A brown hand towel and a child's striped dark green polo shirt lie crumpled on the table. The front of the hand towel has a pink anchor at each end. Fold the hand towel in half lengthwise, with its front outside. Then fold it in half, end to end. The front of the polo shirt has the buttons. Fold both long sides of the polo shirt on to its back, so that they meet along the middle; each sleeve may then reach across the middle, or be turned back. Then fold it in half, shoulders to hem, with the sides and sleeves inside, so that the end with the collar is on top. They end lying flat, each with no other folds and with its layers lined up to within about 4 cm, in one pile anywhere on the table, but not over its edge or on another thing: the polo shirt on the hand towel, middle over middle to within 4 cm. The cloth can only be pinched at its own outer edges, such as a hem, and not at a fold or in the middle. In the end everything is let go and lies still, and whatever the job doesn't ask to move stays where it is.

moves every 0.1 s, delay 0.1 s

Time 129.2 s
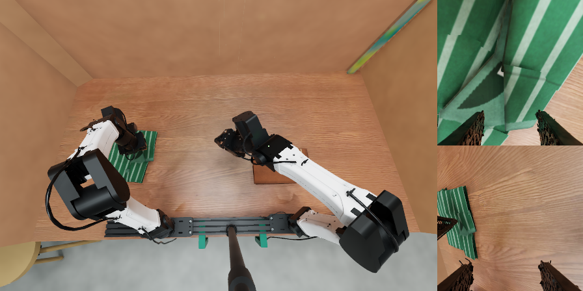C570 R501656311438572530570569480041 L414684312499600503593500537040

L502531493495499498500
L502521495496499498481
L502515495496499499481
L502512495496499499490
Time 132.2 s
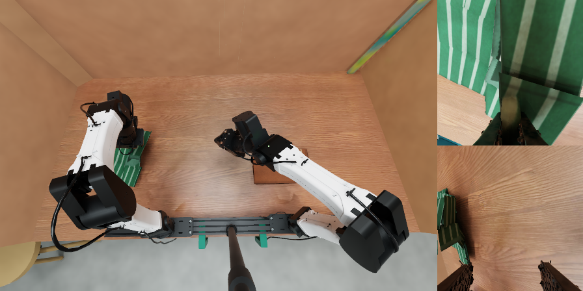C570 R501656311438572530570569480041 L413658308466594492593535509011

L481386497501527538490
L481383493501526539490
L480381489501524539490
L481380486500522539490
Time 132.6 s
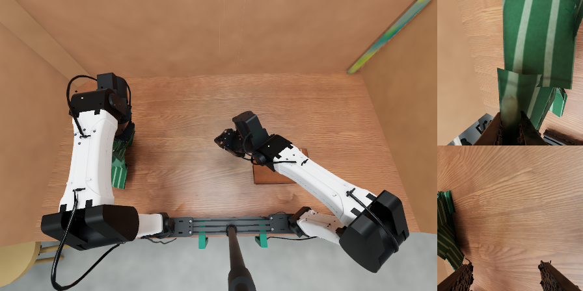C570 R501656311438572530570569480041 L409628308437577505576563487011

L482380482499518538490
L484381480498516537490
L487384481498513535490
L491388480497510533490
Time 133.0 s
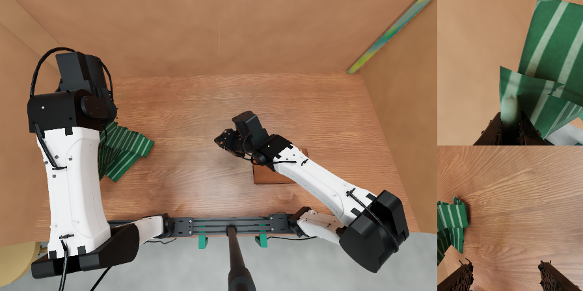C570 R501656311438572530570569480041 L403595307417552522548585478011

L496398481496507531490
L500406482495506528490
L502418482494504525490
L502426483495502522490
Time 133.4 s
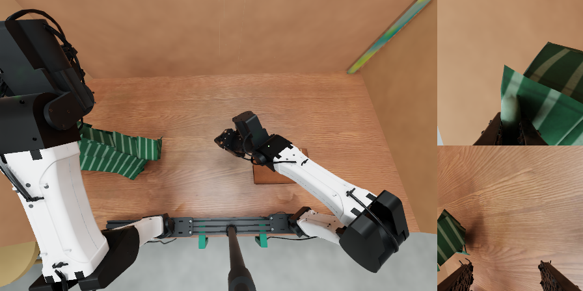C570 R501656311438572530570569480041 L401566306409526531519596478011

R471497496495497508500 L503436486494501519490
R441494493489495515500 L503441488494501517490
R419495486483494520500 L504443490496501516490
R414497480478494522500 L504443490498502515490
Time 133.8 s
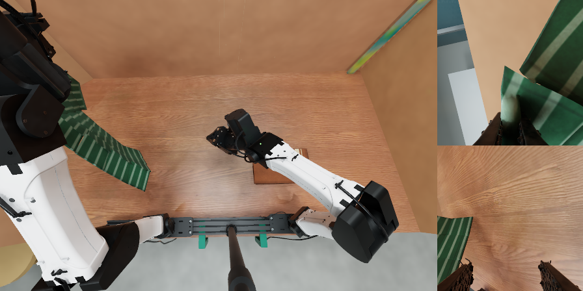C570 R489654312430567527564574482041 L400546306406508533501598479011

R416502478474495521500 L504460489497502511490
R418505479472495520500 L505477489496501507490
R419512478471495519500 L504487491497501504490
R419517478471495518500 L504488490
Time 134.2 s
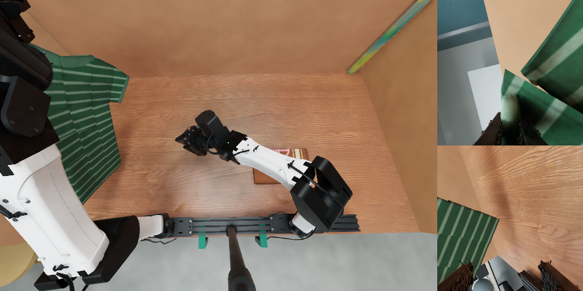C570 R459654309414551511546584472041 L400537305406500534491597476011

R421523477470496516500 L504488490
R422525478469496514500 L504488490
R451519483475498508500 L504490491503501501490
R479511487482499502500 L503493494
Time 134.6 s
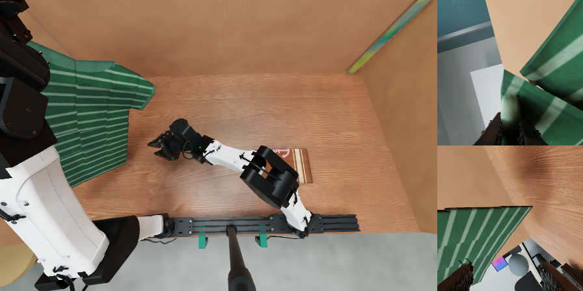C570 R431661305406533497531584454041 L401535304406499534490596475011

R496500493490500500500 L502495495
R498493498495500501500 L501496495
R500497498496499501500 L501498496
R500498498497499501500 L501499497
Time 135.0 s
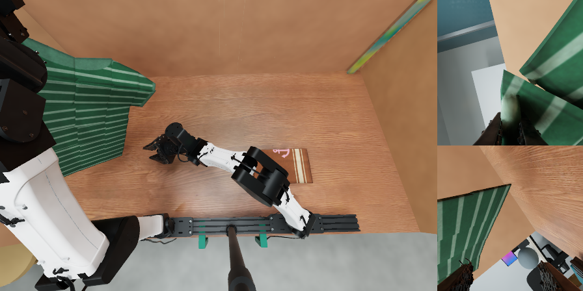C570 R428663303405532494530579446041 L401534304406498535489597476011

R500499497 L501499497
L500500498
hold
hold
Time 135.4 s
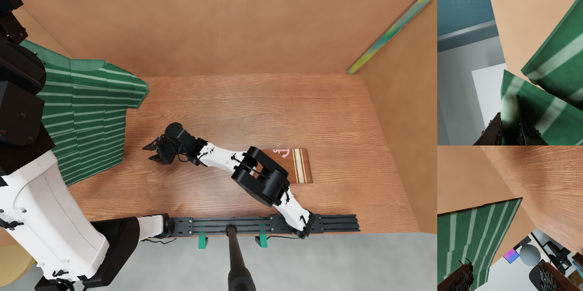C570 R428662302405531493530578445041 L401533303406498535489597477011

L500502501
L500502502
L500502502
L500502502
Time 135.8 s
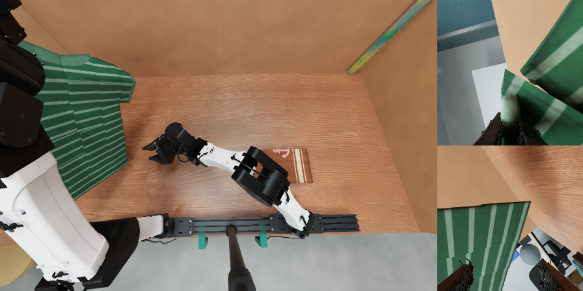C570 R428662302405531493530578445041 L401533302406498535489597477011

L500502502
L500502502
L500502502
L500502502
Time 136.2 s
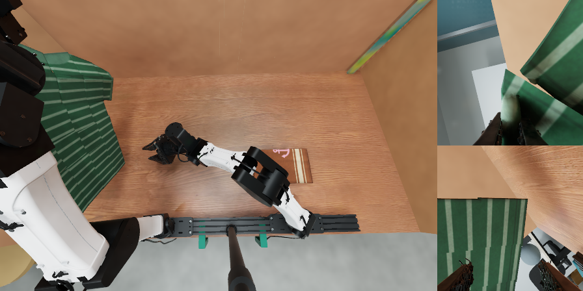C570 R428662302405531493529578445041 L402533303406498535489597477011

hold
hold
hold
hold
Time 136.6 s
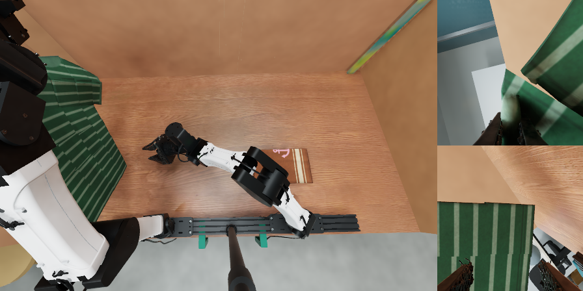C570 R428662302405531493529578445041 L401534303406498535489597476011

hold
hold
hold
hold
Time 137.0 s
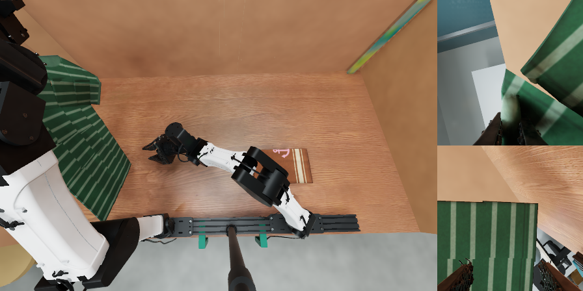C570 R428662302405531493529578445042 L402534303406498535489597476011

hold
hold
hold
hold
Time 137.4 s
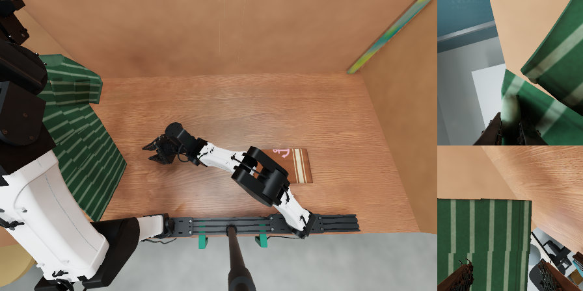C570 R428662302405531493529578445042 L402534303406498535489597476011

hold
hold
hold
hold
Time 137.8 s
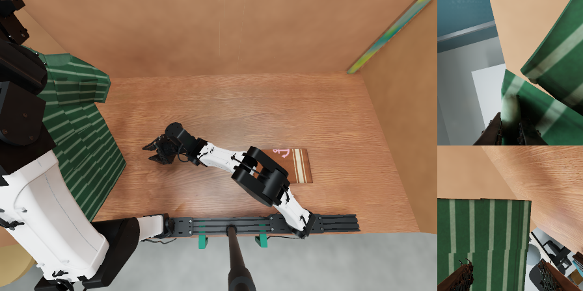C570 R428662302405531493530578445042 L402534303406498535489597476011

hold
hold
hold
hold
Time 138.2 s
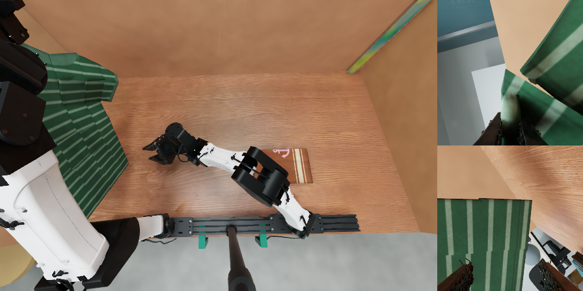C570 R428663302405531493530578445042 L402534303406498535489597476011

hold
hold
hold
hold
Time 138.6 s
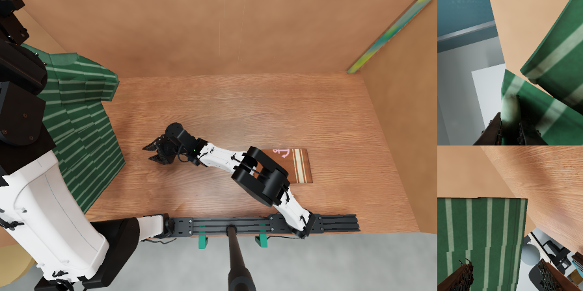C570 R428663302405531493530578445042 L402534303406498535489597477011

hold
hold
hold
hold
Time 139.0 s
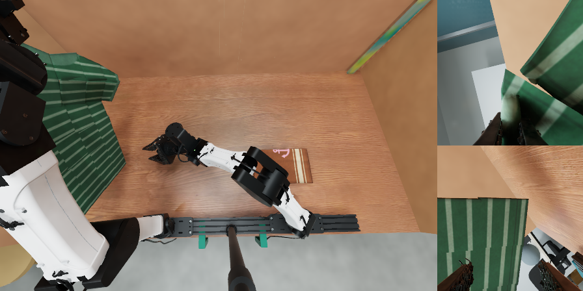C570 R428663302405531493530578445042 L402534303406498535489597477011

hold
hold
hold
hold
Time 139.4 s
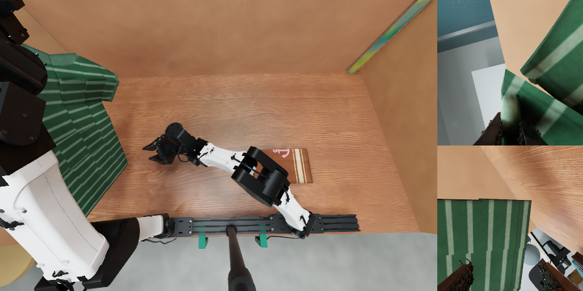C570 R428663302405531493530578445042 L402534303406498535489597477011

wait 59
R480508488504502504500
R460516476507505508500
R446529465508507509500
R439536459506509509500
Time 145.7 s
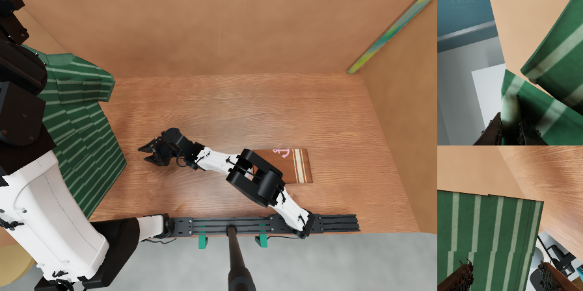C570 R421664299403523497522584451042 L402534303406498535489597477011

R453519479504508507500
R469501502502508504500
R478485516501507504500
R480482519501506504500
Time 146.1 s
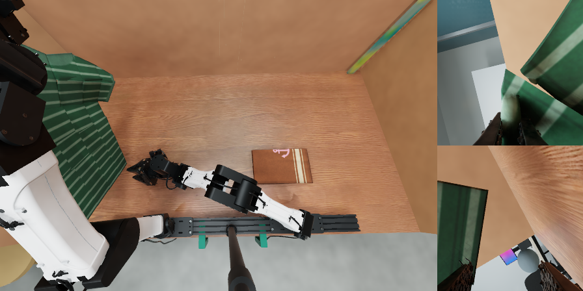C570 R407675286402520500518587454042 L402534303406498535489597477011

R480490513500504503500
R481499508499503501500
R487501505
R492498505
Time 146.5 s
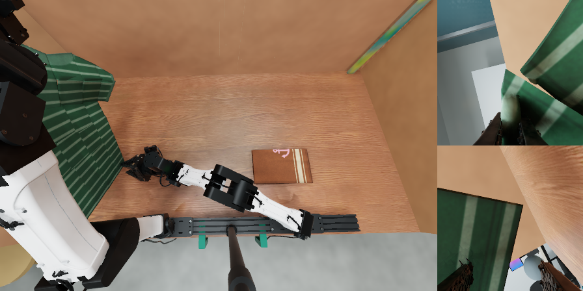C570 R402673290402518504514588455042 L402534303406498535489597477011

R494494503
R494493502
R495494502
R495494502
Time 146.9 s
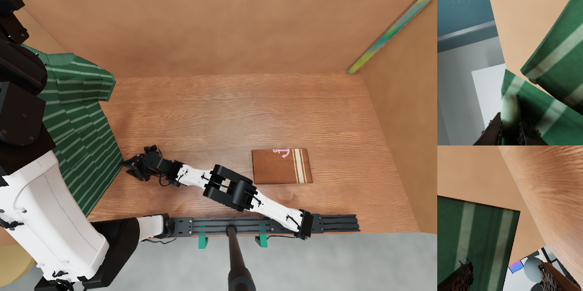C570 R402673291402518505514588455042 L402534303406498535489597477011

R496495501
R497498500
hold
R500502499
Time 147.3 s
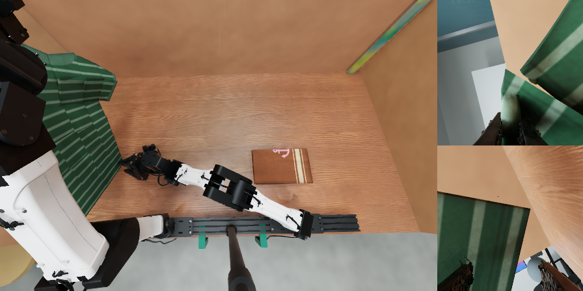C570 R401671291402517505512588454042 L402534303406498535489597477011

hold
hold
hold
hold
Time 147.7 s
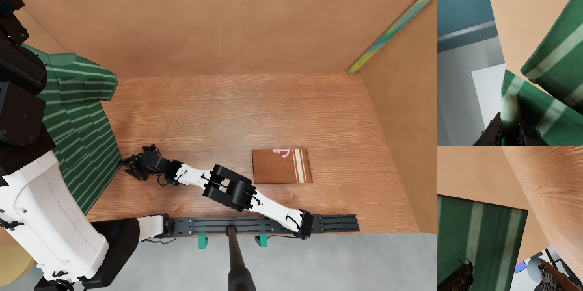C570 R401672291402517505513588454042 L402534303406498535489597477011

hold
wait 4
R498500500
R496500500
R496500500500500500489
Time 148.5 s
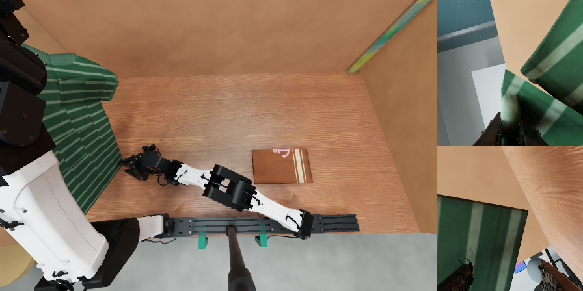C570 R400672291402517505513588454042 L402534303406498535489597477011

R496499500500500501489
R498499500500500501495
R498499501
R498498501
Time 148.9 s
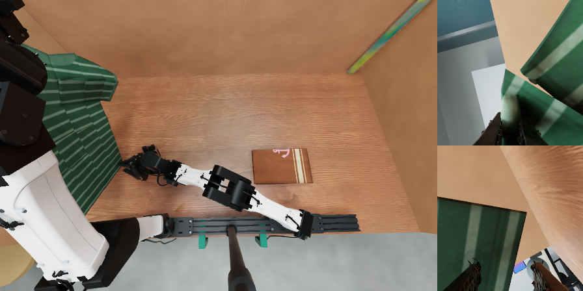C570 R400672291402517505513588454031 L402534303406498535489597477011

R498498501
R499498501500500501487
R499499501500500500487
R500499500500500500494
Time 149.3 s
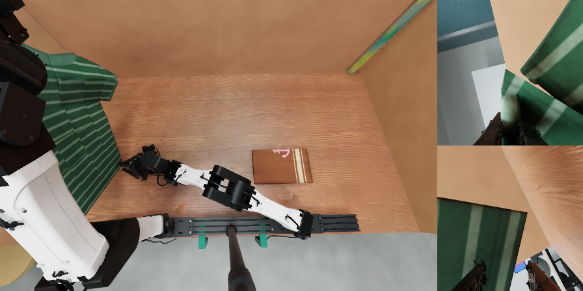C570 R400672291402517505513588454022 L402534303406498535489597477011

hold
hold
hold
R500500500500500500490
R500500500500500500490
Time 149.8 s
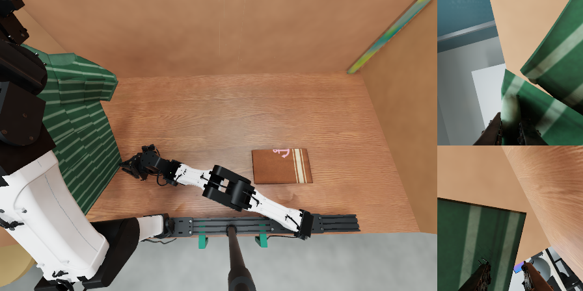C570 R399672291402517505512588454016 L402534303406498535489597477011

R500500500500500500495
hold
hold
R500500500500500500486
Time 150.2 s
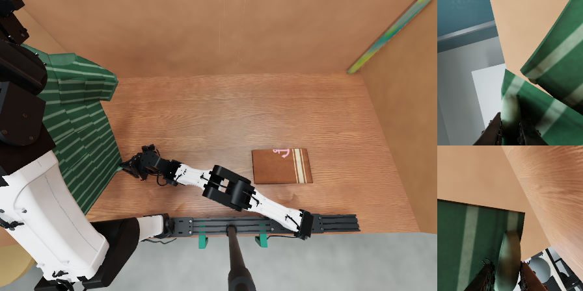C570 R399672291402517505512588454014 L402534303406498535489597477011

hold
hold
hold
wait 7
R513503506498495491490 L489506492500497498490
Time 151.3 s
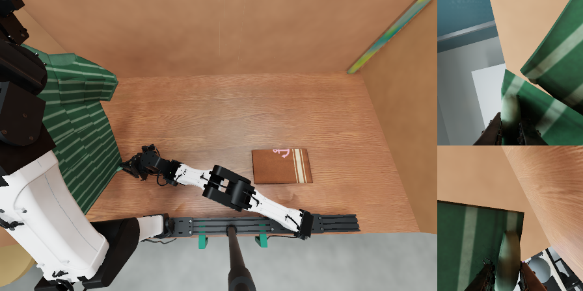C570 R399672291402517505512588454013 L402534303406498535489597477011

R526507511495490483490 L479513483500495497490
R536498515496486481490 L473522475502493494490
R541478523499485485490 L472525470504493493490
R543474523503484487490 L474528465507493492490
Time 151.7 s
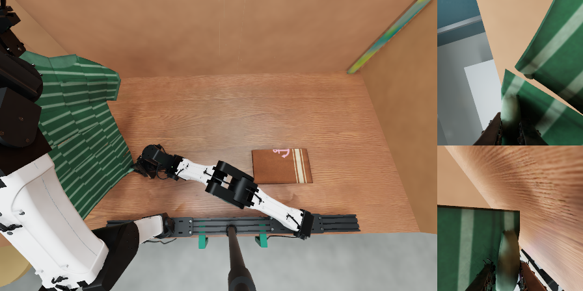C570 R408683293409542495538576447013 L395540299404503529495596474011

R540475520506483489490 L476533464507492490490
R540475519509483491490 L479541464507492488490
R540474521511484493490 L480547464509491486490
R543474527514485493490 L484557463509490484490
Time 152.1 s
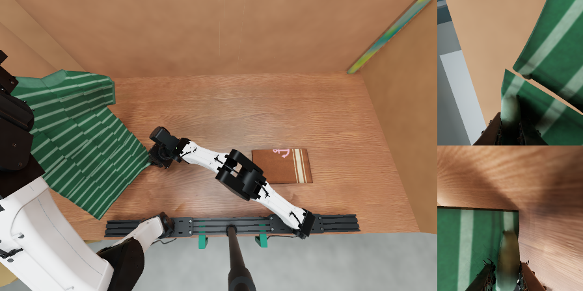C570 R424686298424562481562561451013 L388552286403512519508597477011

R547479533516487491490 L487563463510489483490
R550483538518488490490 L493572464511489481490
R553486540519488489490 L497578464511488479490
R555489542520489487490 L501583468511488477490
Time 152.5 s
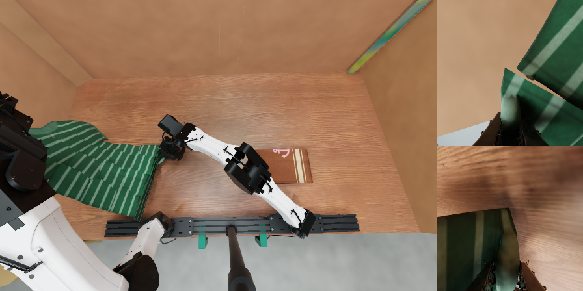C570 R440686304438574475577552464012 L384574272405530507528594484011

R559493545520490485490 L502584473512487476490
R561496546520490484490 L505587479512487475490
R563500547520490483490 L507589483511487474490
R563503546519490482490 L512591487511487472490
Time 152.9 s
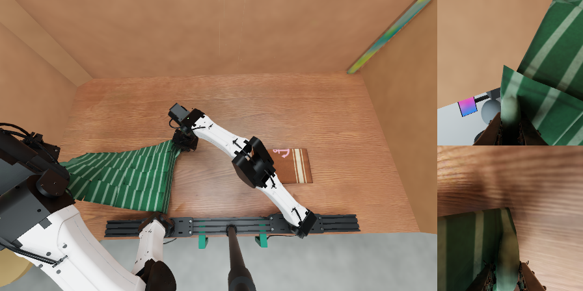C570 R457686312454586478588541478012 L385602262415553497553585495011

R565505544518491480490 L515592489510486472490
R566507544516492480490 L520591492510487471490
R567509543515493479490 L523590494509487471490
R568511542513494480490 L526585497509488472490
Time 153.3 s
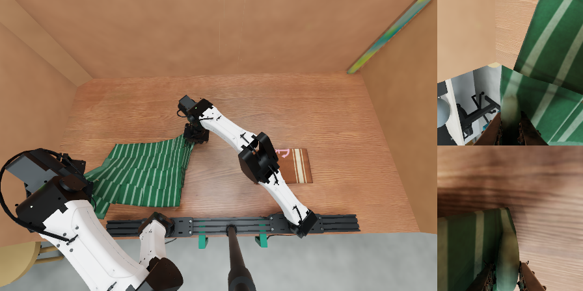C570 R472686321469594484595530491012 L391632258436576491576565509011

R568512540512495480490 L527582500509488472490
R569513538511496479490 L528577503508489473490
R573514539511498478490 L529574504507490473490
R576514540510500477490 L530567505507491474490
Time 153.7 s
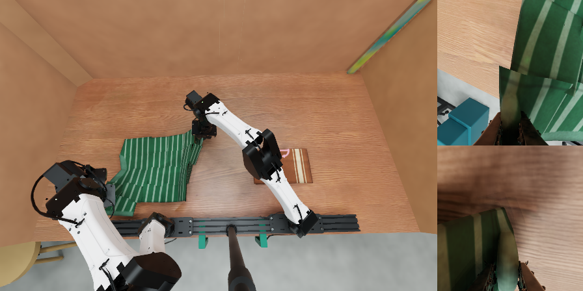C570 R481687327477597488597524502012 L399658257460591491589541521011

R579515539509502476490 L530562505506492475490
R577515537508503477490 L530555506506493477490
R577515535508503477490 L530551506505494478490
R577516534508504478490 L530546506505494481490
